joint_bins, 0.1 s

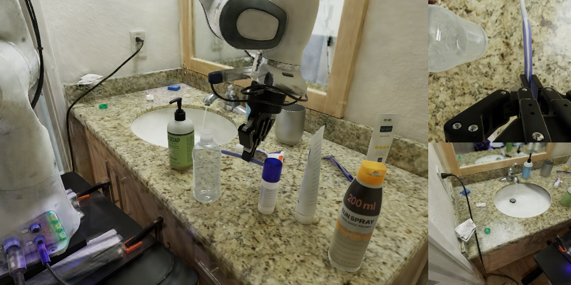R joints -31 4 -4 -135 3 128 44, 372 -249 82, -14 16 -98, 98 14 -12, 9. Camera -100 -578 400, 66 60 -45, 68 -73 1

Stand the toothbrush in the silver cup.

128 126 128 129 128 125 128 0
